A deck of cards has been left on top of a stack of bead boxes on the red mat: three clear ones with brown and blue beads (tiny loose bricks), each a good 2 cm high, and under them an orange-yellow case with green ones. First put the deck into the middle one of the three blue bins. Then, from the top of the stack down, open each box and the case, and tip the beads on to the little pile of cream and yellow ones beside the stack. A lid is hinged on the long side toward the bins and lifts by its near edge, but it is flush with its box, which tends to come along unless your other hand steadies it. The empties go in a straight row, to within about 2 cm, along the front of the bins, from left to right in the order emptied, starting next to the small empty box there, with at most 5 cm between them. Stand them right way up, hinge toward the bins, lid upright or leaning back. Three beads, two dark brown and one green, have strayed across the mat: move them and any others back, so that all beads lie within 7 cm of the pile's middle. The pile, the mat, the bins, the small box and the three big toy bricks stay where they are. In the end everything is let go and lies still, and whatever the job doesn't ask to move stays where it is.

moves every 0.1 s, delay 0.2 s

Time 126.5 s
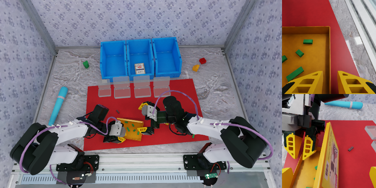C560 R494709338408537509505489599094 L480731319578561485482498402018

R502511505497500495500 L499508499
R505511516497500495500 L499508499500499502482
R506512526496499494500 L498508499500499502482
R508513534496499494500 L498507499500498502494
R508516532496497494500 L498506499
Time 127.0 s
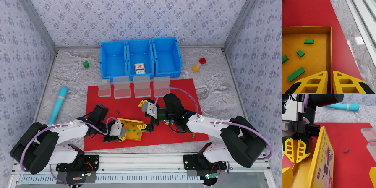C560 R494707343408537511507489599094 L480731320578561485483499402001

R508518529496496494500 L497506498
R508520528496496494500 L497506497
R507519519496496495500 L497506497499500503500
R505519509496496495500 L497506497499500503500
R509517493495496495500 L497497497499500503500
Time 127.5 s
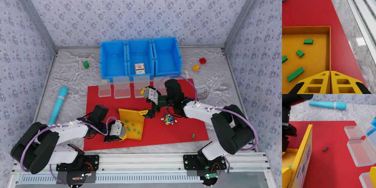C560 R496707360408538512509488599094 L480731320579560486484499401001

R515515484495496495500 L497488498499500503500
R527512481493503495500 L500474499495498504500
R537508478492509494500 L504459501492496505500
R538508477491511494500 L507453503490496504500
R541510482489515492500 L511449504487495503500
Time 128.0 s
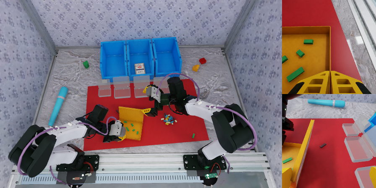C560 R502706357409538513510488599094 L480728320576564486486496401002

R545517486486518490500 L512451502483494504500
R543523487485518490500 L512457500484495504500
R544524488484519490500 L516458502483494504500
R546527487483519490500 L519460503482494505500
R543527489483518490500 L519463503483494505500
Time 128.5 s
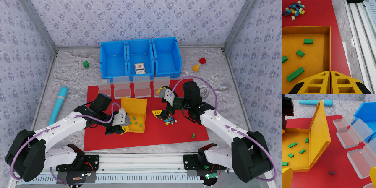C560 R516700354413539529527489596094 L485712324575565484492484402002

R545527488483518491500 L523463506484494504500
R546528487482519491500 L526464508483493504500
R543529488482518491500 L525468507484494504500
R543528487482517492500 L529469509485494504500
R544528487482517492500 L531470509484493504500
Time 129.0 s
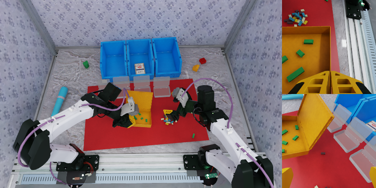C560 R534699353424546547550495586094 L496701329571566477502465406002

R541525488484516492500 L530472508486494503500
R540521488486515492500 L532474509485493503500
R542517490487515493500 L534475509485493504500
R539514492488513493500 L533477509486494503500
R539513492488513493500 L536479508485494503500
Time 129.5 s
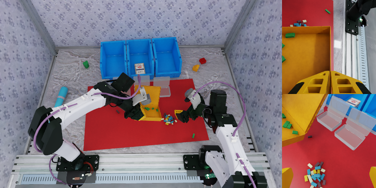C560 R551702353440555558570502571094 L509695335570566472511451413002

R538513491488513494500 L537481507484493504500
R535514491488512495500 L535482505485494503500
R537515491487513495500 L537484504485494503500
R538515492487513495500 L537485503484494503500
R535515492487512495500 L536485502485495503500
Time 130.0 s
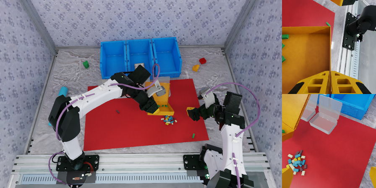C560 R565701354454560566582501557094 L522693339568566468520441422002

R536516493486513496500 L538488498484495503500
R537515493486514496500 L539489494483494503500
R535514494487513497500 L536489493484495502500
R537515494487514497500 L534491489483495502499
R539516495487514497500 L531492487482494503500
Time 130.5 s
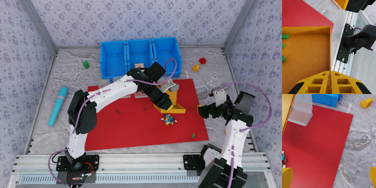C560 R581702355471566569592501538094 L538694342567565464530432433002

R535515495488513497500 L526490486484495502500
R522513494490508498500 L517488487471483509500
R510511494492504498500 L509486490459470517500
R504509495493502499500 L505484494449459524500
R503508495494501500500 L505484495443453527500
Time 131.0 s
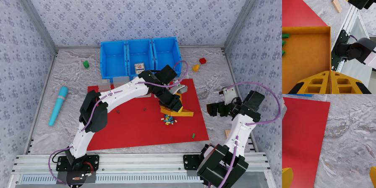C560 R592705355482572567597501525094 L546697340567564461548423457002

R502508495494501500500 L506483503449461521499
R502508495494501500500 L507482512457470514499
R501508495494500501500 L507481520464478507500
R500507495495500501500 L504482524467482504500
R498505496497500501500 L499485526467483503500
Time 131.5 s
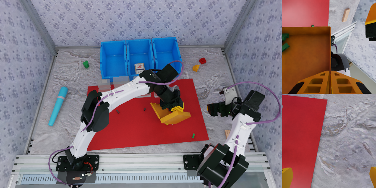C560 R593706355484574565597500523094 L548695344570559460571435527002

R497503496 L499486525467485502500
R498502497 L500489522467487501500
R498501498 L502489521468488500500
R498501499 L501491520470490499500
L502490520474492497500
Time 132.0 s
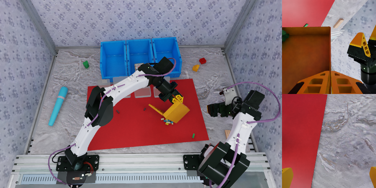C560 R593707354483575563597502523094 L547698353574551457566454559002

L503489518478493496500
L503486512485496495500
L503485510487497494500
L503487508488498494500
L501491510488498495500
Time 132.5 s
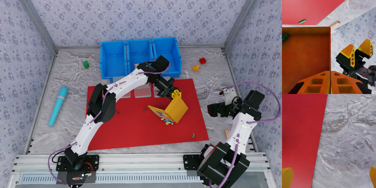C560 R593706354484575564597501523094 L547700358578544455560471575002

L500496511487498496500
L499499511487498497500
L499499510486499497500
L499496507489500497500
L499493504492500496500
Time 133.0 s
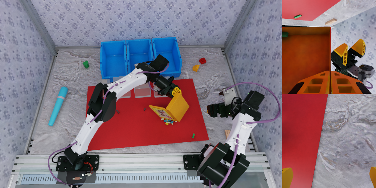C560 R592707354483575563597502523094 L548701361580539454556478580002

L499489503495501495500
L499486503496501495500
L498487502496502495500
L498487502496502495500
L498488502496501496500
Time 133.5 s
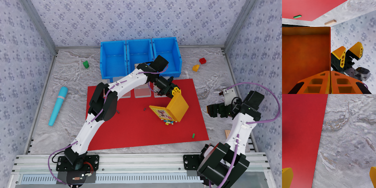C560 R592707353483576563597502523094 L548702362580537454555482581002

L499491502497501497500
L501494500
L501497500
hold
L500504499
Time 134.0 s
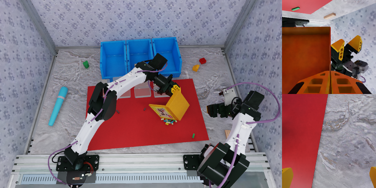C560 R592707353483576563597502523094 L548698362581532452555481581002

L500504499
L500502499
hold
hold
L500486490508502502499
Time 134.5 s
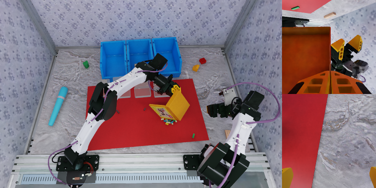C560 R592707354483576563597502523094 L548699362581532451556482581002

L501472481516504503499
L501468478523507504500
L501471472527509505500
L499484476540518493500
L496504484549526484500
L494513494558532476500
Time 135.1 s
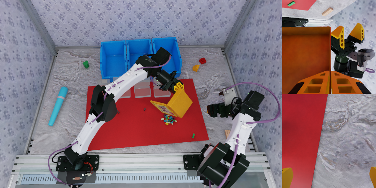C560 R592707354484575564597501523094 L549686357578542454562457566002

L495508499564536468500
L498505500567539464500
L499504501569541462500
L499504501570541461500
L500503501570542460500
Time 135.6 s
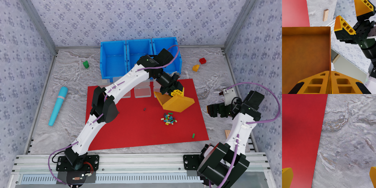C560 R592707354484575564597501523094 L548687355575545452552415501002

L507514505559531472500
L513524509548520482500
L518532516539511490500
L522535521535507494500
L524533527533504495500
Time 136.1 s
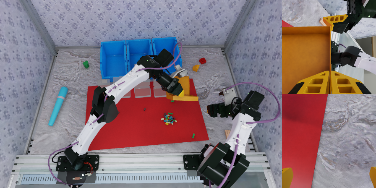C560 R592707354484575564597501523094 L549690356574550455515422439002

L523532532532503495500
L521528534533502495500
L520523535533502494500
L519522535534502493500
L518525535533502494500
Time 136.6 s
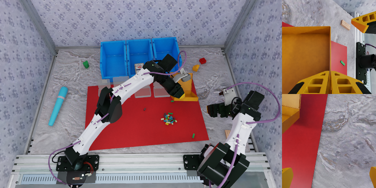C560 R592707354484575564597501523094 L554704364573560468513441420002

L515532534532501495500
L513536533532501496500
L511539532532500496500
L511533533533500495500
L510529532534500494500
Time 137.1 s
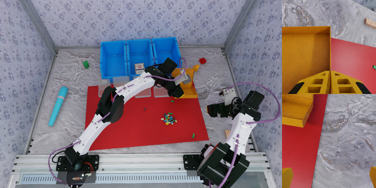C560 R592707354484575564597501523094 L557718372574565483510464407002

L507528531534500495499
L506522527528500495499
L502518522520498497500
L501513518514497499500
L500512515511497500500
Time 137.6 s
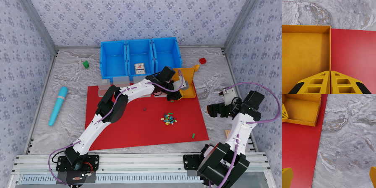C560 R592707354484575564597501523094 L558729379577563497506488401002

L500511512510498500500
L500511510509498500500
L500512509508498500500
L500513509508498500500
L499514509507498500500
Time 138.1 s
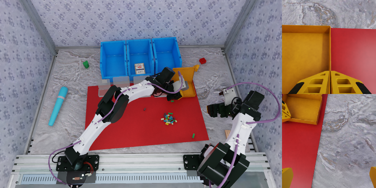C560 R592707354484575564597501523094 L559730380578563499506491401002

L499516508507498501500
L499515508507498501522
L498515507506498501522
L498514507506498501515
L498511507506498501500
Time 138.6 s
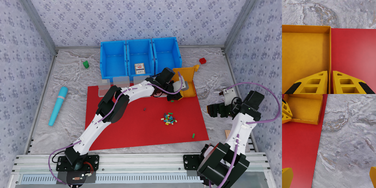C560 R592707354484575564597501523094 L559732380578562500506492401021

L499509507507498501500
L499508508507498501500
L499501507506498501500
L498493505504498501500
L496474502
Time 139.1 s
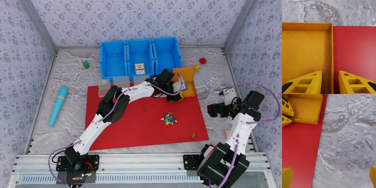C560 R592707354484575564597501523094 L559733381578562503507496400021

L493455501
L482449493498493506500
L473444486495487510500
L464443482494483512500
L459448480493480513500
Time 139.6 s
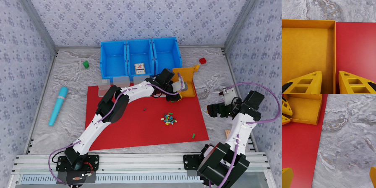C560 R592707354484575564597501523094 L555731381573568505512495401021

L457460477491478514506
L455471475490478515506
L452479475489477516506
L451480477490477516500
L450479478490476516500
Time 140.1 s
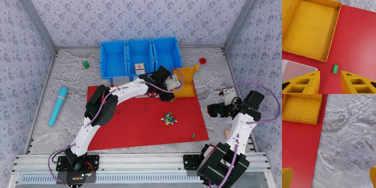C560 R592707354484575564597501523094 L540724376557581514536490407027

L450479478491476516500
L449481477491476516505
L448484477491477516505
L461483481494483512500
L464484482494484511500
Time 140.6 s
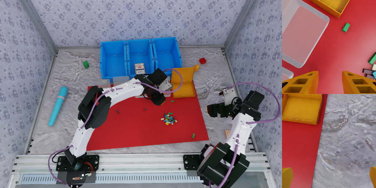C560 R592707354484575564597501523094 L523726371535593515561490421031

L466485484495484510500
L466485484495484510500
L472482487497488507500
L476482489498489506505
L478483490498490505505
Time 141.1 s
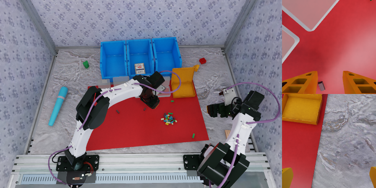C560 R592707354484575564597501523094 L513730368520597512573493432031

L480484491498490505500
L481485492498491505500
L482485492498491505500
L482487492498492505500
L482489492498492506500
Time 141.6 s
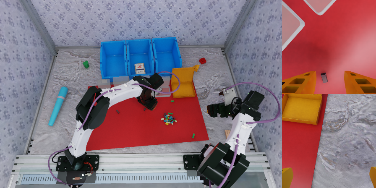C560 R592707354484575564597501523094 L510731366515598511578495438035

L482490492498492506500
L484490492498494505500
L485490493499495504500
L486490493499496504500
L487489493499496504500
